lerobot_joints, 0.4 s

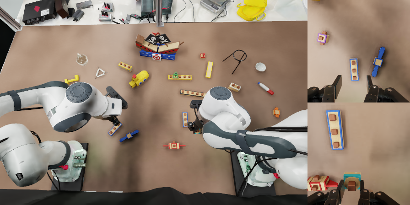R joints 35 -11 30 -159 31 140 38, 120 -203 114, -25 2 -97, -3 -100 -1, 30. L joints -50 -30 -11 -163 -6 132 -11, 174 239 203, 0 1 -100, -70 -72 -1, 49. Camera 10 0 946, 31 4 -95, 1 -100 -4
{"right_j1.pos": 34.9, "right_j2.pos": -11.3, "right_j3.pos": 30.1, "right_j4.pos": -159.3, "right_j5.pos": 30.7, "right_j6.pos": 139.9, "right_j7.pos": 38.5, "right_grip.pos": 35, "left_j1.pos": -49.6, "left_j2.pos": -30.3, "left_j3.pos": -11.0, "left_j4.pos": -162.6, "left_j5.pos": -6.4, "left_j6.pos": 132.1, "left_j7.pos": -10.6, "left_grip.pos": 56}

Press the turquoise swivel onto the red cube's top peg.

{"right_j1.pos": 39.2, "right_j2.pos": 0.8, "right_j3.pos": 39.3, "right_j4.pos": -146.8, "right_j5.pos": 23.8, "right_j6.pos": 142.2, "right_j7.pos": 57.3, "right_grip.pos": 0, "left_j1.pos": -49.6, "left_j2.pos": -30.3, "left_j3.pos": -11.0, "left_j4.pos": -162.6, "left_j5.pos": -6.4, "left_j6.pos": 132.1, "left_j7.pos": -10.6, "left_grip.pos": 56}
